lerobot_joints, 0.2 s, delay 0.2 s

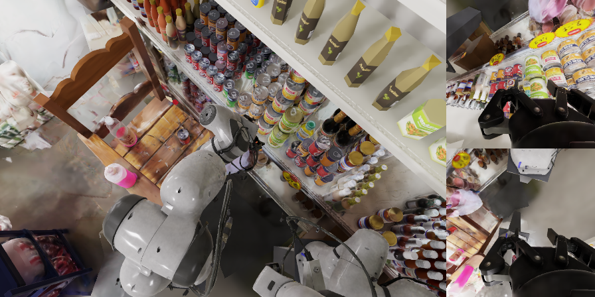R joints 60 -72 31 -158 32 92 -32, -69 -22 456, -2 9 -100, -98 -21 0, 72. L joints -21 -4 -4 -144 -61 149 96, 456 14 323, 15 -56 -82, 94 33 -5, 72. Camera 72 133 1335, 30 2 -95, 8 -100 0
{"right_j1.pos": 59.8, "right_j2.pos": -72.4, "right_j3.pos": 31.0, "right_j4.pos": -157.8, "right_j5.pos": 31.9, "right_j6.pos": 92.5, "right_j7.pos": -32.0, "right_grip.pos": 81, "left_j1.pos": -20.5, "left_j2.pos": -4.5, "left_j3.pos": -3.9, "left_j4.pos": -143.9, "left_j5.pos": -61.3, "left_j6.pos": 148.9, "left_j7.pos": 95.8, "left_grip.pos": 81}

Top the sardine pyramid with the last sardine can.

{"right_j1.pos": 59.8, "right_j2.pos": -72.4, "right_j3.pos": 31.0, "right_j4.pos": -157.8, "right_j5.pos": 31.9, "right_j6.pos": 92.5, "right_j7.pos": -32.0, "right_grip.pos": 80, "left_j1.pos": -19.2, "left_j2.pos": -6.2, "left_j3.pos": -1.9, "left_j4.pos": -149.3, "left_j5.pos": -71.8, "left_j6.pos": 155.3, "left_j7.pos": 102.4, "left_grip.pos": 81}
